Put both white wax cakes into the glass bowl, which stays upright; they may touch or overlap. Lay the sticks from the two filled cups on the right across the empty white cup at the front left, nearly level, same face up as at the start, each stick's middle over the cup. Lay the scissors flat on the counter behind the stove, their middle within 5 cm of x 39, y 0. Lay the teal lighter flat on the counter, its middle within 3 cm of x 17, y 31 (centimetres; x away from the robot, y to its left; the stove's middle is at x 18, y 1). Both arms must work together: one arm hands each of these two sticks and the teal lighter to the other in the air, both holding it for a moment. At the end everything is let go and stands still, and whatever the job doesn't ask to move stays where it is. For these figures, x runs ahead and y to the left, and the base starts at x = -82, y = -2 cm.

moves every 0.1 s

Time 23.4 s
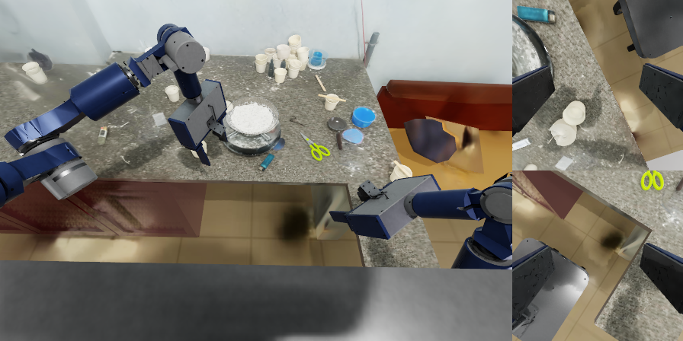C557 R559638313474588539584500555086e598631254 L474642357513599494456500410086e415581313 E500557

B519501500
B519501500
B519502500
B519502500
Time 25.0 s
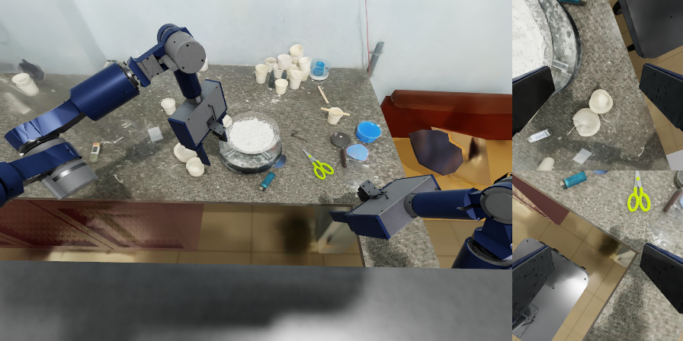C557 R557638314474588539583500555086e597631255 L473642357513599494456500410086e414582313 E500557

B519501500
B519501500
B519501500
B519502500
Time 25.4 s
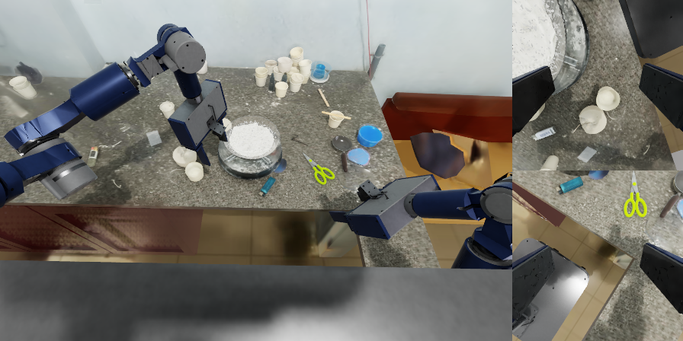C556 R555638317474588539584500555086e594631257 L470641360513599494456500410086e411581317 E500557

B519502500
B519502500
B519501500
B519501500
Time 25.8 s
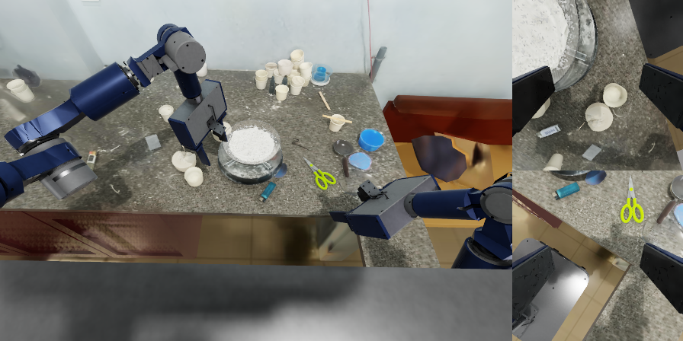C557 R558638312474588539583500555086e598631253 L474641355513599494456500410086e415581311 E500557

B519501501
B519501500
B519501500
B519501500
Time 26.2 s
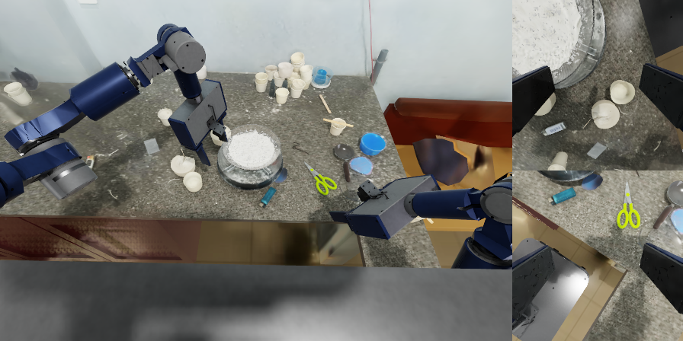C558 R562639312474588539583500556086e602632253 L477643355513599494457500410086e418582310 E500557

B519501500
B519501500
B519501500
B519501500
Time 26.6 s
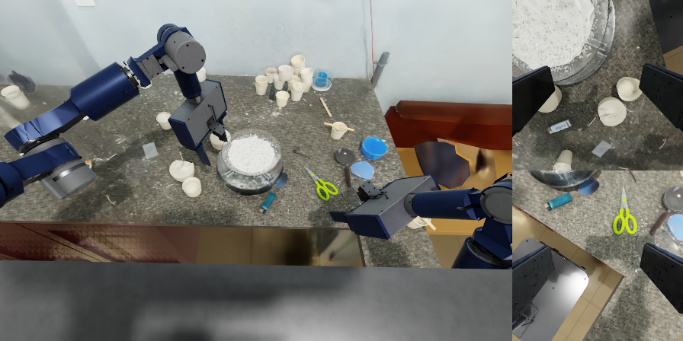C556 R559636317474588539583500555086e598629258 L474640361513599494456500410086e415579317 E500557

B519501500
B519501500
B519502500
B519502500
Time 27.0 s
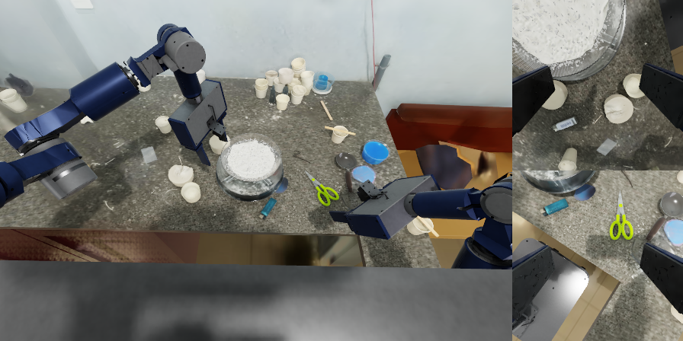C557 R556638312474588539583500556086e595631253 L471642355513599494457500410086e412582311 E500557

B519502500
B519501500
B519501500
B519501500
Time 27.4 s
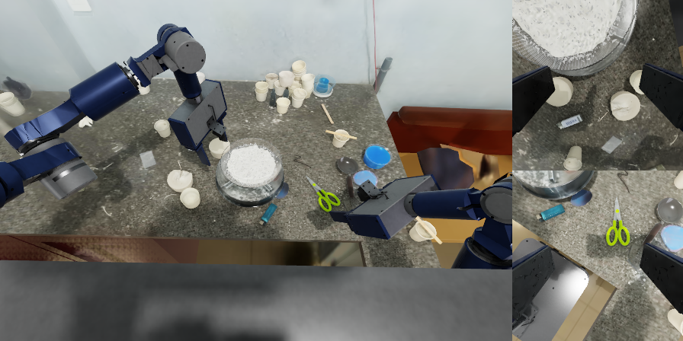C557 R562634314474588539583500555086e601627255 L477638358513599494456500410086e418578314 E500557

B519501500
B519501500
B519501500
B519501500
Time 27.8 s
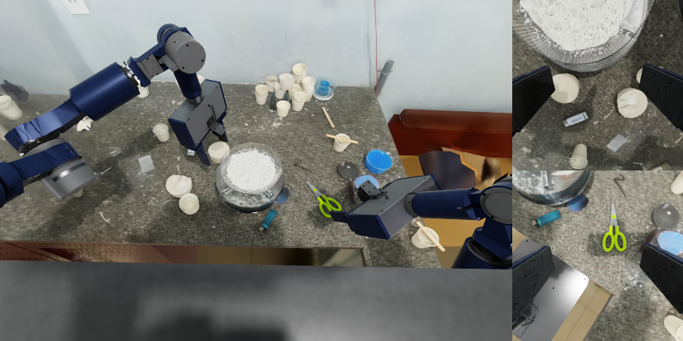C557 R558635314474588539583500555086e597628255 L473639358513599494456500410086e414579314 E500557

B519501500
B519501500
B519501500
B519501500
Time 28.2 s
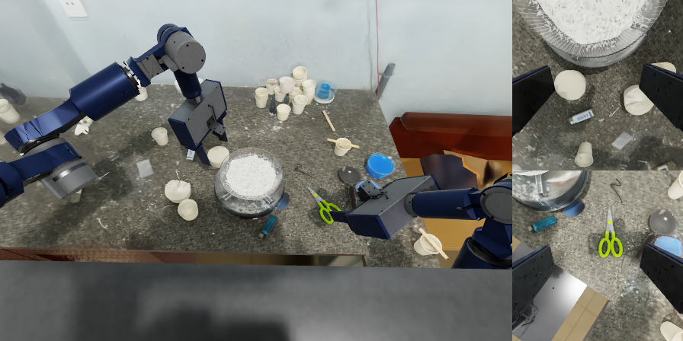C558 R558638315474588539583500555086e597631256 L473641358513599494456500410086e414581314 E500557

B519501500
B519501500
B519501500
B519502500
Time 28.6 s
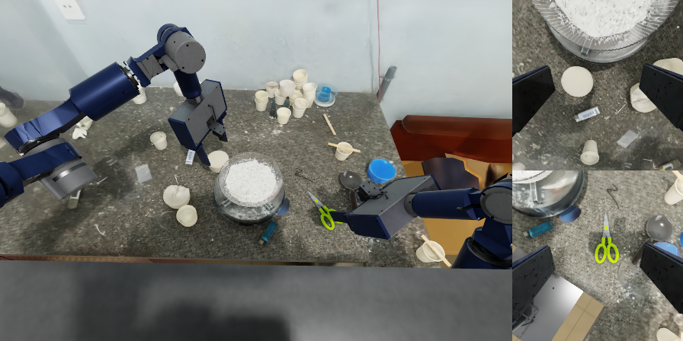C557 R558636312475588540584500554086e597629252 L474639356513599494455500411086e414579313 E500557

B519502500
B519502500
B519501500
B519501500
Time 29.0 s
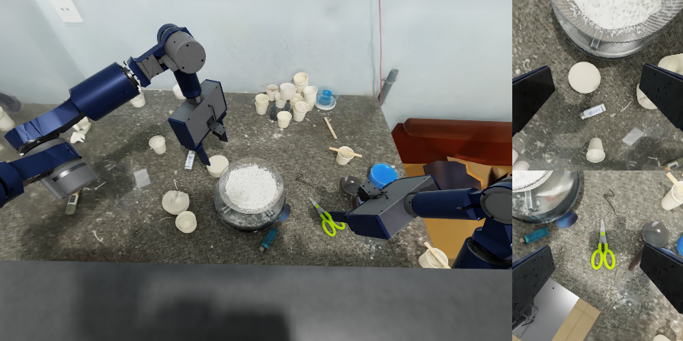C557 R561637314474588539583500555086e600630255 L476640358513599494456500410086e417580314 E500557

B514501500
B509501500
hold
hold
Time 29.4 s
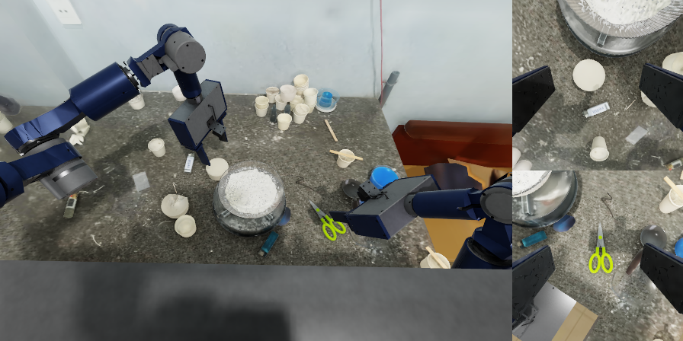C557 R556637312474588539583500556086e596630254 L471641356513599494457500410086e412581311 E500557

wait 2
L500504502
L499509503
L497520506501502501500
L496528509501503501500
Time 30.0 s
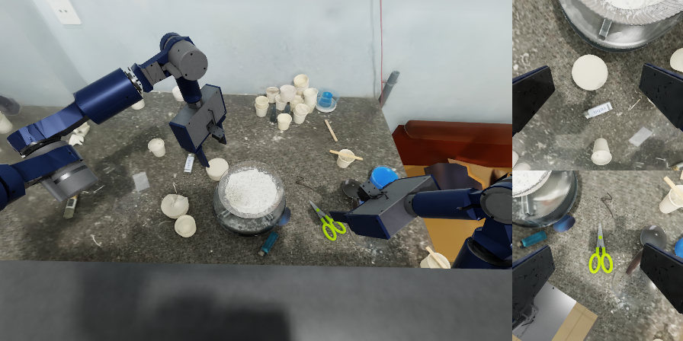C557 R556637312474588539583500556086e596630254 L470647358512599494455500410086e413582311 E500557

L495531509500502501500
L496531509500502501500e513509495
L498522507e512508495
L499513504
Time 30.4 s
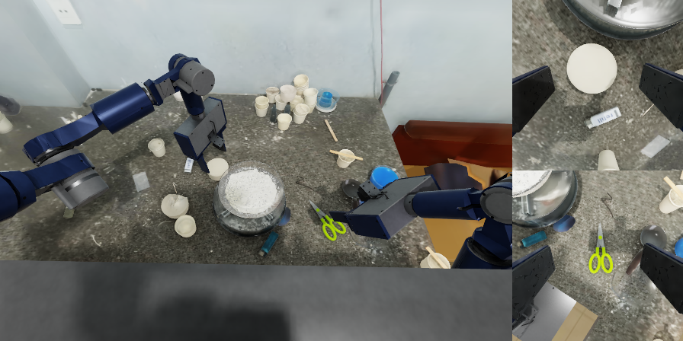C557 R556637312474588539583500556086e596630254 L468658361510599494453499412086e416585309 E500557

L500505501
hold
hold
hold
L500504501500501500500
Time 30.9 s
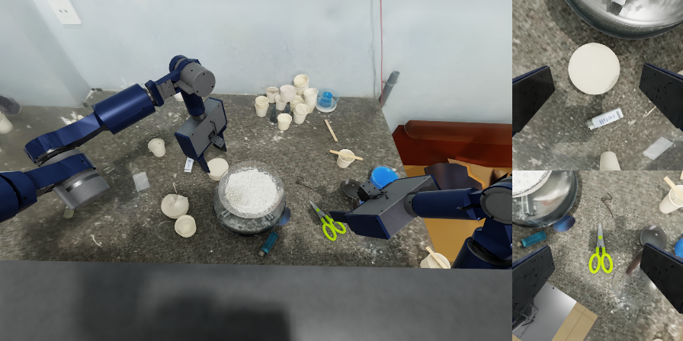C557 R556637312474588539583500556086e596630254 L468659361511599494453500412086e417585309 E500557

L500509501
L501515502
L502520502500501501500
L502521501
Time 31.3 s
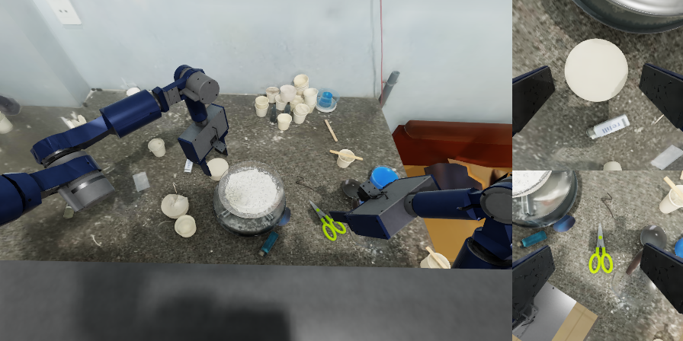C557 R556637312474588539583500556086e596630254 L469667362510599494452499412086e420586308 E500557

L502520500
L501518499e505507496
L500516499e504506496
L500511500
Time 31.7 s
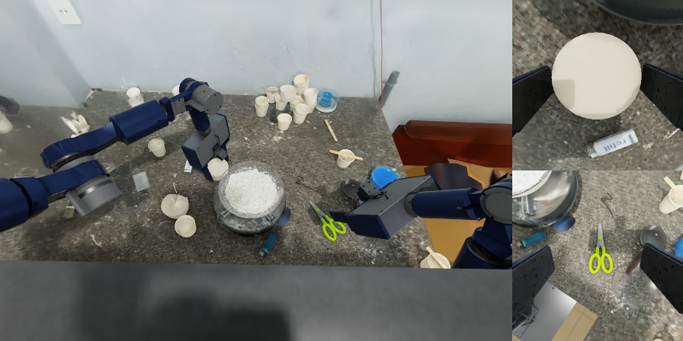C557 R556637312474588539583500556086e596630254 L469674362509599494452499412086e423587307 E500557

L501506500
L501502500
hold
hold
hold
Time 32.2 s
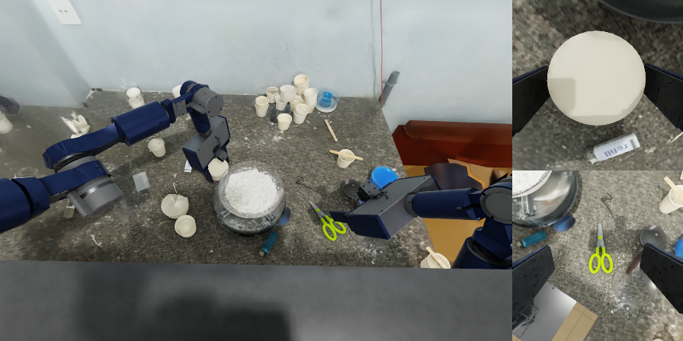C557 R556637312474588539583500556086e596630253 L469675362509599494452499412086e423587307 E500557

R499502500500500500460 L500500500500500500460
R499504501500500500460 L500500500500500499460
R499509504500500500482 L500493500500500499460
R498514506 L500486500500500500460
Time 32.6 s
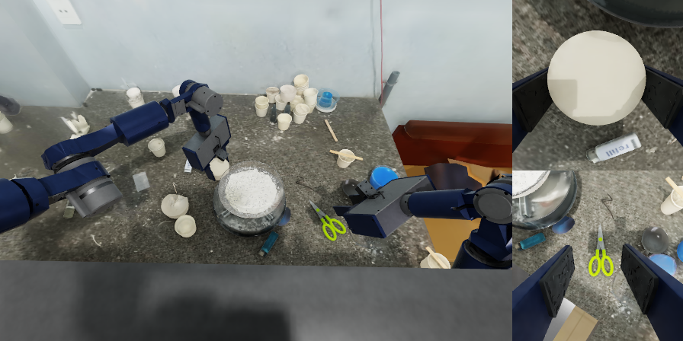C557 R555640314474588540583500556046e597631251 L469674362511599494451500413073e422587307 E500557

R498518506 L498471502500500501460
R498520507e512501488 L498458502
R497520507e512500489 L498447503
R497520507 L498441503
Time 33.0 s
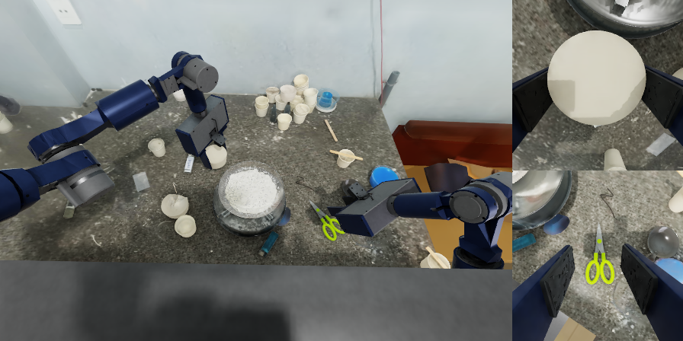C557 R554648317474588540583500556045e600631245 L469655362510599494451499413073e420583309 E500557

R497520507 L511446492501496499490
R498520507 L523454481501493499490
R498518506 L535477470500488500490
R498516505 L544496463500483500490
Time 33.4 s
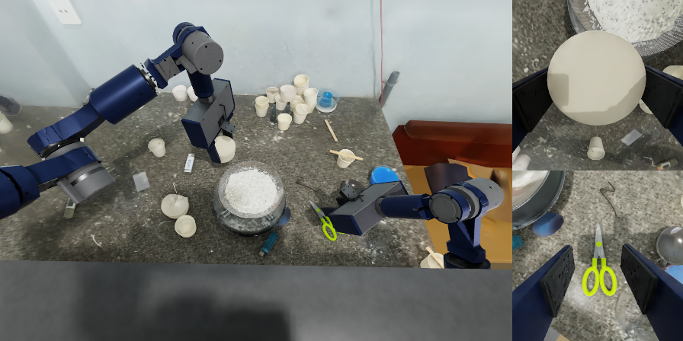C557 R553655320474588540583500556045e600632241 L477639355510599496463500407073e421581310 E500557

R498511503 L546503460500482500490e529525482
R499506502 L546503460500482500490e534523479
R500502501e505499502 L543503464500485499490
Re506498503 L538502468500487499490
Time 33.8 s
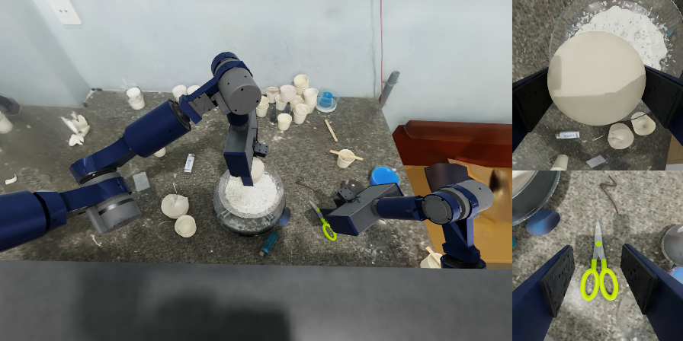C557 R553659321474588539583500556045e601632240 L499641337512599500492501400073e434591302 E500557

L525501478500491500490
L515500487500495500490
L507500494e510505492
Le506504494
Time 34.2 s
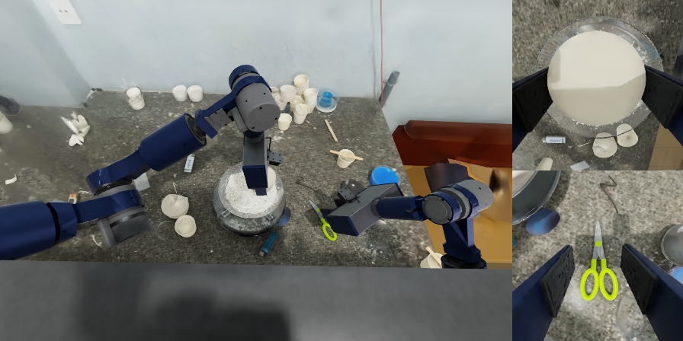C557 R553659321474588539583500556045e602632240 L504641332512599501499501400073e440593298 E500557

hold
hold
hold
R500505501 L500503500
R500510501500501500500 L500506500
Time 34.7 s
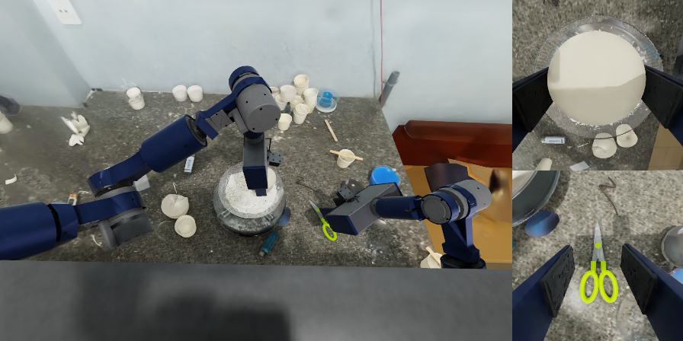C557 R553660322474588540583500555045e602632239 L504642332512599501499501400073e440594297 E500557

R500517501 L501510500499500500490
R500523501 L502513499
R500524501 L501514499e504509491
R500524501 L501514500e505510490
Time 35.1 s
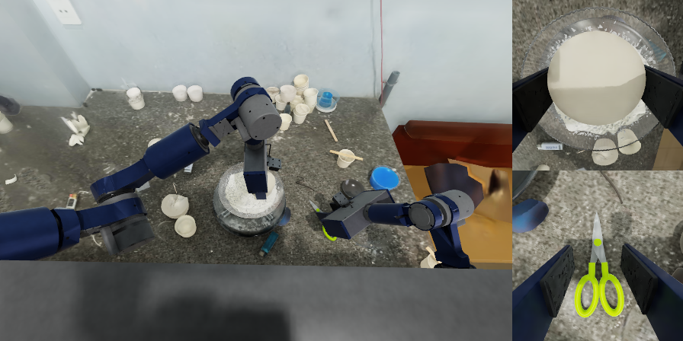C557 R553668322474588540584500555045e602632235 L504647332511599500499500400073e440596295 E500557

R500521501 L501513499
R500518501 L500511500
R500512500 L500507500
R500508500 L500504500
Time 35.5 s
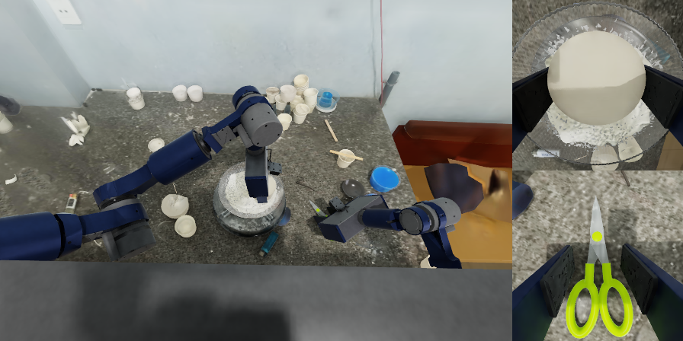C557 R553677323474588540584500555045e603632231 L505651331512599500499500400073e441598293 E500557

R500504500 L500502500
Le503502496
Le503502496
hold
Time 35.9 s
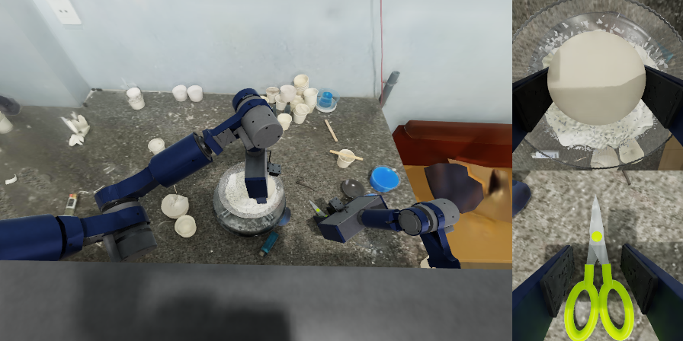C557 R553677323474588540584500555045e603632231 L505652331512599500499500400073e441599293 E500557

hold
hold
R500500500500500499460 L500500500500500500514
R500500500500500499460 L500500500500500500514
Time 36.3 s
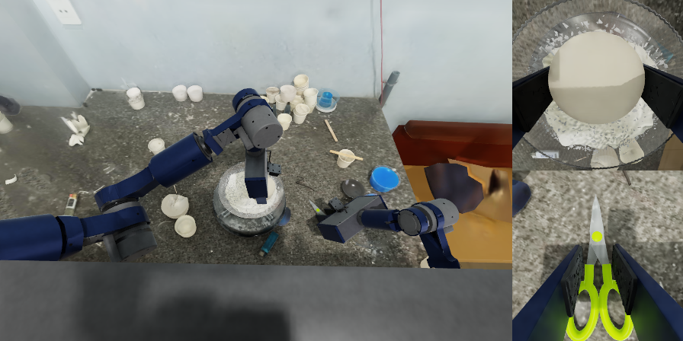C557 R552677323474588540584500555027e603632231 L505652331512599500499500400076e441599293 E500557

R500499500500500500473 L500500500500500500510
R500500500500500500473 L500499500
R500500500500500500473
hold
R500493500 L500495500
R500487500 L500491500
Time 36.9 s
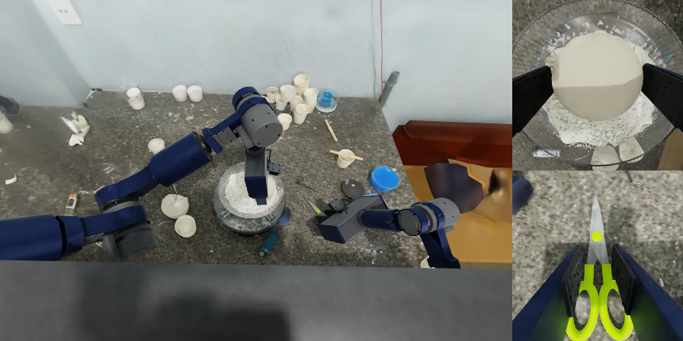C557 R553677322475589539583500555027e602632231 L505651332512599500499500400086e442599293 E500557

R500473501 L499480500
R500461501 L498470500
R500455514 L485470500500502499500
R500452526 L472474498500503499500
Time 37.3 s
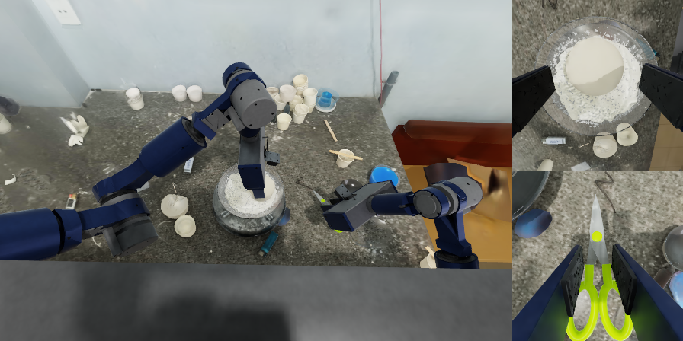C557 R553662324475589539583499555027e601632241 L503640331513599500497500400086e442596295 E500557

R500466541501501500490 L463489498500504499500
R500483553500502500490 L459500497499505499500
R500491557 L456504497499505499500
R499494558 L457505497500505499500e471519494
